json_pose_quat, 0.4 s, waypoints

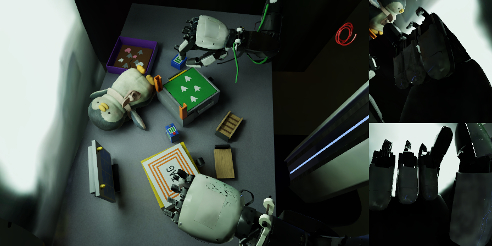R 468 -113 129, 64 50 -58, -75 21 -63, 9, tips 42 90 66, 45 56 70, 24 75 5, 38 73 -10, 51 70 -25. L 437 282 188, 8 -74 -67, 93 -19 31, 35, tips 34 -99 75, 37 -39 78, 22 -73 12, 37 -72 -1, 51 -71 -14. Camera 461 380 678, 1 -46 -89, -100 -2 0
{"right": {"position": [0.468, -0.113, 0.129], "rotation": [0.453, -0.628, 0.631, -0.051], "gripper": 0.009, "thumb": [0.042, 0.090, 0.066], "index": [0.045, 0.056, 0.070], "middle": [0.024, 0.075, 0.005], "ring": [0.038, 0.073, -0.010], "little": [0.051, 0.070, -0.025]}, "left": {"position": [0.437, 0.282, 0.188], "rotation": [0.352, 0.744, 0.532, -0.200], "gripper": 0.035, "thumb": [0.034, -0.099, 0.075], "index": [0.037, -0.039, 0.078], "middle": [0.022, -0.073, 0.012], "ring": [0.037, -0.072, -0.001], "little": [0.051, -0.071, -0.014]}}

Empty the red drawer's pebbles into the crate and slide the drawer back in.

{"right": {"position": [0.447, -0.115, 0.133], "rotation": [0.449, -0.742, 0.486, -0.113], "gripper": 0.021, "thumb": [0.042, 0.092, 0.067], "index": [0.045, 0.053, 0.071]}, "left": {"gripper": 0.040, "index": [0.037, -0.040, 0.078]}}
